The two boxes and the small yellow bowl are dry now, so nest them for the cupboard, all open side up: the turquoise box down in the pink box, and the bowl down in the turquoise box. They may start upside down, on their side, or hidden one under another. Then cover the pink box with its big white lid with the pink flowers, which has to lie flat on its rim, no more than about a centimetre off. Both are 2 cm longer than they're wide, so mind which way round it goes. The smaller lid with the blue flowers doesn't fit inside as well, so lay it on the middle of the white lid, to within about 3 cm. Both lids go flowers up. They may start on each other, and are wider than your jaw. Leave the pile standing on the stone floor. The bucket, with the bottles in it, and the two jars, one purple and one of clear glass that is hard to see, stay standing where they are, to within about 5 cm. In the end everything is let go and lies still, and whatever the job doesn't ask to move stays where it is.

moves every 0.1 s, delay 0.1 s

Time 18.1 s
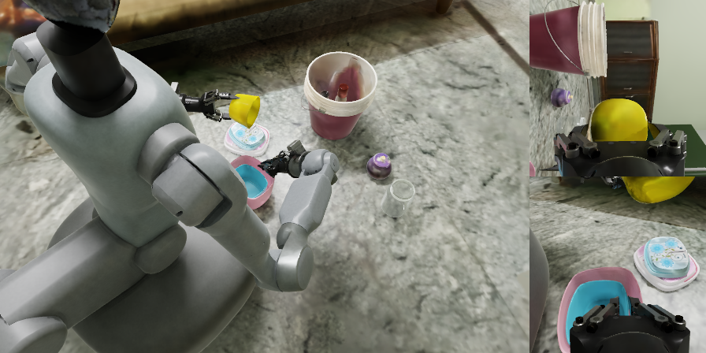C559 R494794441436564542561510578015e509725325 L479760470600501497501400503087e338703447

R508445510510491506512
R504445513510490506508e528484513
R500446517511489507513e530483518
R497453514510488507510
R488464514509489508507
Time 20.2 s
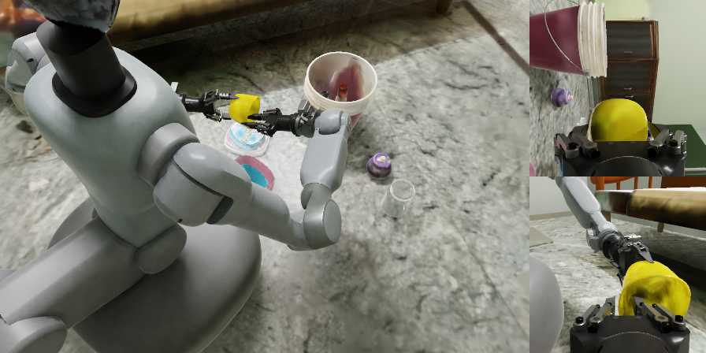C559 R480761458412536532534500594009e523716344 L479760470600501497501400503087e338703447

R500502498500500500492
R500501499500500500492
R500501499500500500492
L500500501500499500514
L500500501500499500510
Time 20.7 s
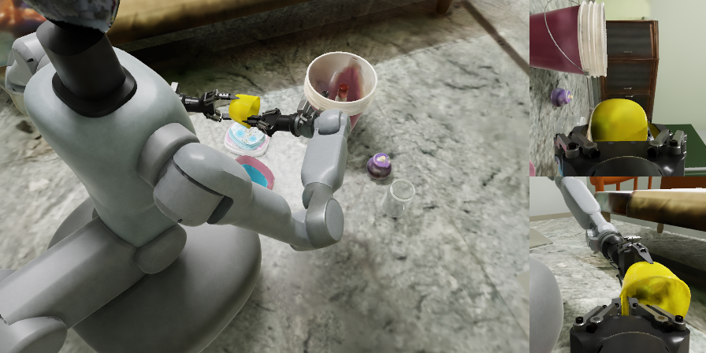C559 R480761457412536532534499594008e524715344 L479760470600501497501400503087e338703447

L500500500500500500508
R500499500500500500495 L499502499
L499502500
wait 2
L491501500
L482501501
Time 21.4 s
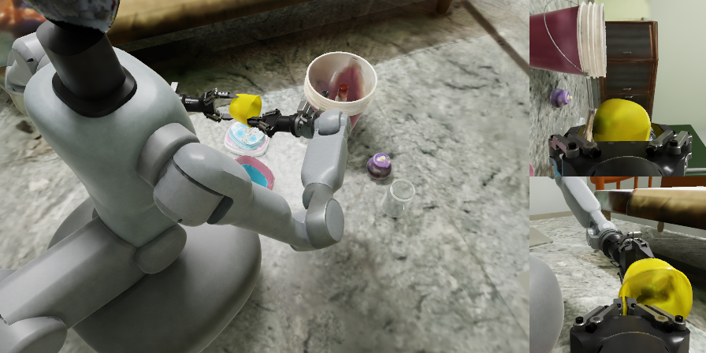C559 R480761457412537531534500594004e525715343 L478760471600501497501400503096e338702447

R502504495501497494497 L477502501
R503508490502494489497e520483498 L478500501
R503509489503491485497e524478499 L478504507501500502500
R503513485502489483497 L477508513503500505500
R502512486503490483497 L481516518506501510500
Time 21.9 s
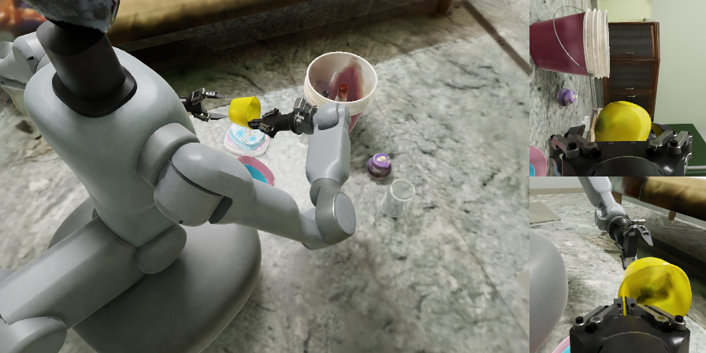C559 R482764453418552523522490597003e531709343 L466762473600505497505400501096e333696449

R502511487503490483497 L487523520509502514500
R502511486503490484497e516482499 L494525520509502514500
R502511486504490484497e517480498 L498525520509501513500
R505515482503489483497 L501527518508501512500
R503515481502489483497 L502527516507501511500
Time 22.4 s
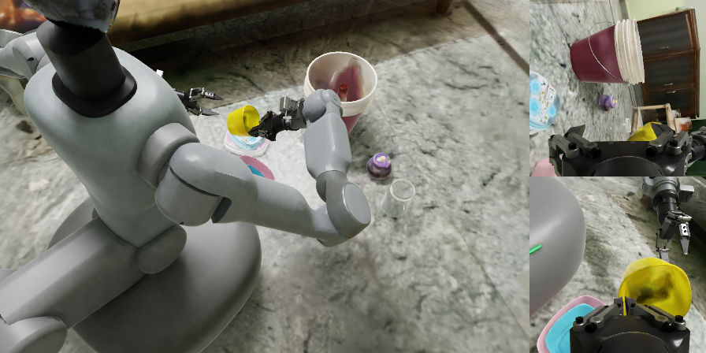C559 R484770447434574514500481598003e538702342 L462777484595531498530406485096e333692453

R503513484503490483497 L503528516506501511500
R502513484504490484497 L504529515506502511500
R502514483503490484497e509487497 L505529515506502511495
R503514483503490484497e509487499 L505530514506501511495
R503514483503490483497 L506530512507501511500
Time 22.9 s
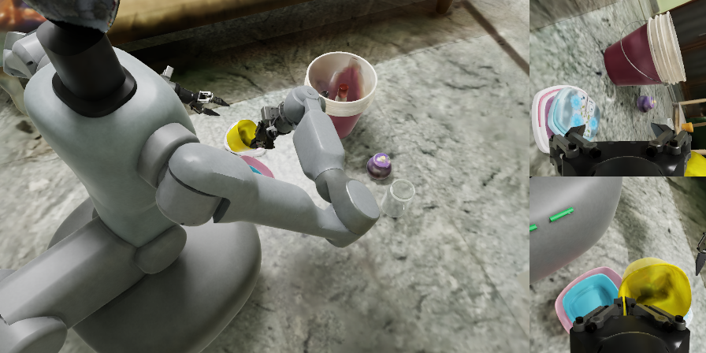C559 R487777440457590510476478594003e541697341 L463793493586550500549417474092e339696456

R502515483503490484497 L506530511507501511500
R501513485503489484497 L506530511507501511500
R502513485503490484497 L506531510507502512500
R501512485503490484497 L505532507508502513500
R500512486503490484497 L505531505509502514500
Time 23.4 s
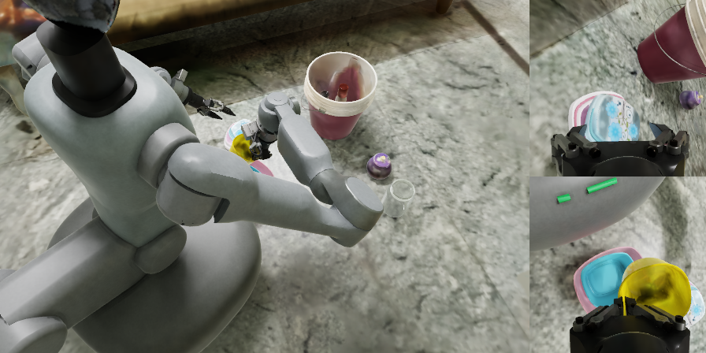C559 R490783433485598511454483587003e543695342 L464810499573568507565435462092e347702457

R498507491501494491497e503493508 L504518500505501509500
R497507492501493491497e503493511 L504502499
R504510494503491485497
R498512489502490484497 L501498500
R497511491503489484497 L502498499
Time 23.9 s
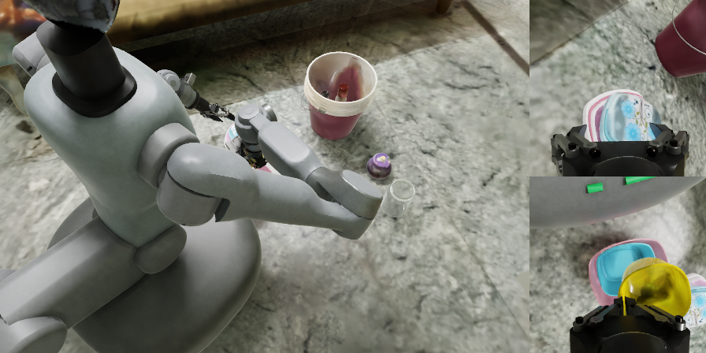C559 R491787429505599514441491580003e543693345 L465814499567574510570442458092e351705458

R497509494503489484497 L502499499
R497509495502490484497e496498526
R496510498502493491497e498495522
R496511498500496497497
R501510499
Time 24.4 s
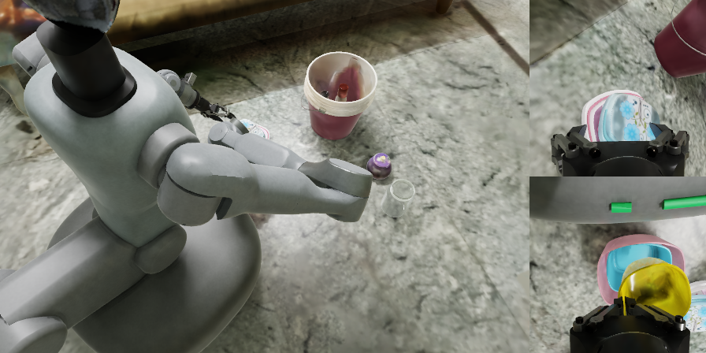C559 R490792427525595521429504570003e541694354 L465814499567574510570442458092e351705458

R501508502501500499498 Le501496505
R500508501501499498498 Le501496505
R500508500e500495511
R500508500e500494512
R502505501
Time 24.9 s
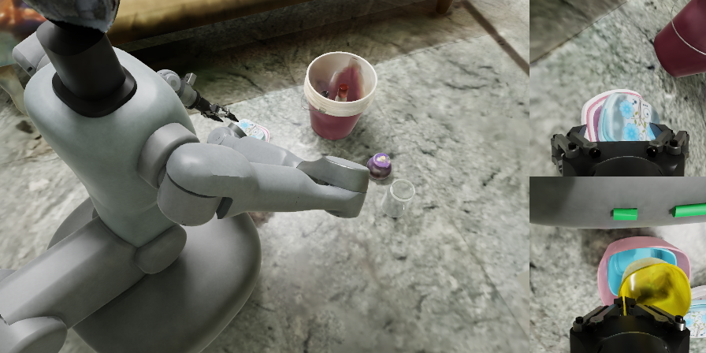C559 R490795427526594522428504569003e540694356 L465814499567574510570442458092e351704459

R500503500
hold
hold
hold
hold
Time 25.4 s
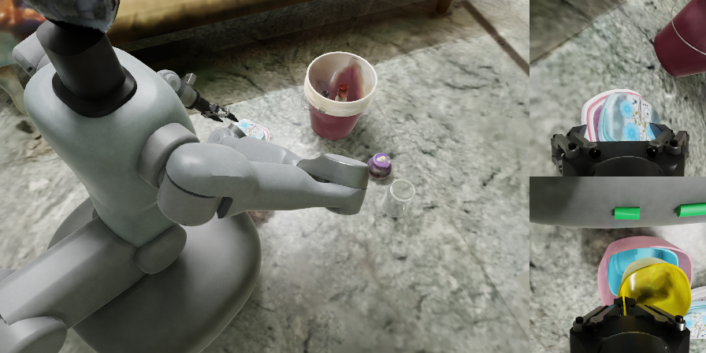C559 R491796427526594522428504569003e540693357 L465814499567574510570442458092e351704459

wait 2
R504508504497500505498
R508515508493500510498
R513518508496501505498
R510521506
R501527498
R500526499
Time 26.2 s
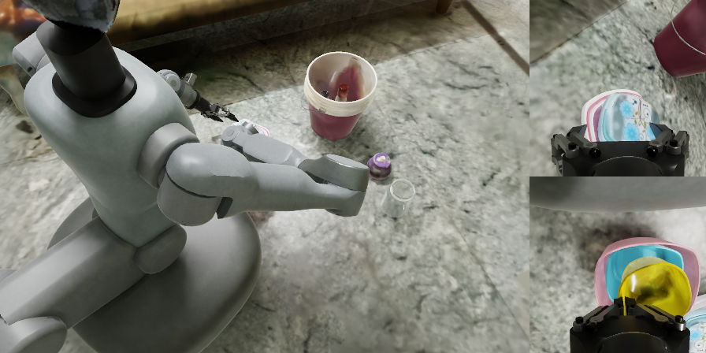C559 R492806430518597516427502569003e539694357 L465814499567574510570442458092e351704459

R501525499
R501525499
R501518499
R501511499
R501506499
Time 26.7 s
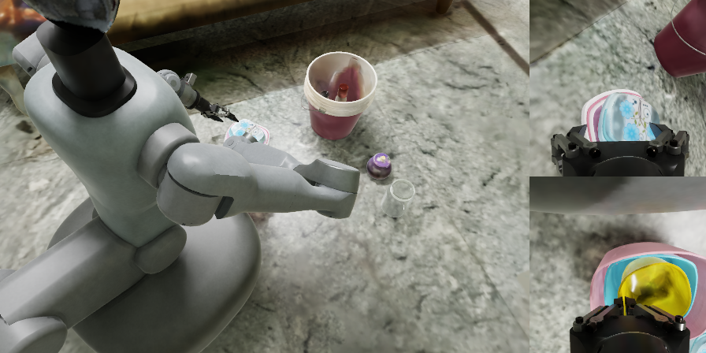C559 R492816430518597516428502569003e536698357 L465814499567574510570442458092e351704459

R501503498
R501502498499500500514
R501501498499500500512
R501501499499500500509
hold
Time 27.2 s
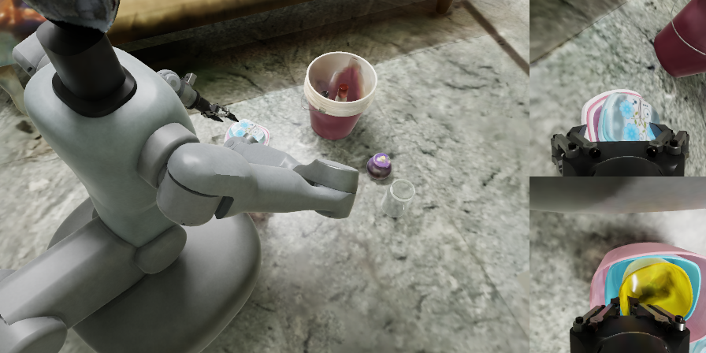C559 R492817430518597516427502569012e536699358 L465814499567574510570442458092e351704459

hold
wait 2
R499484499
R498468497
R497463510503499502521
R498467519505497504521e510490491
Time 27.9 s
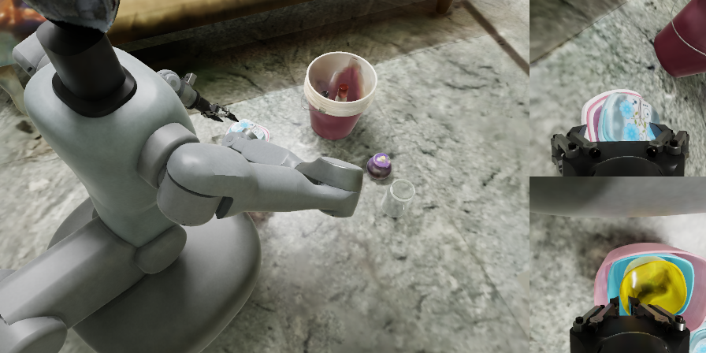C559 R492808430517597516427502568019e539696357 L465814499567574510570442458092e351704459

R500477528507494506527e508492489
R502484533509493507517
R506490534509494506521
R507494535508495506514
R507497535507495505518
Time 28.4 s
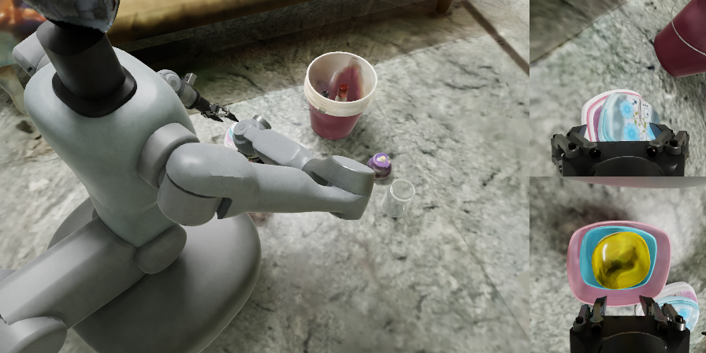C559 R490800446502595531420483558055e542692355 L465814499567574510570442458092e351704459

R507498536507495505513
R505500537507495505518
R506501537507495505512
R505504536507495505517e493507508
R506506536507495505512e491509510
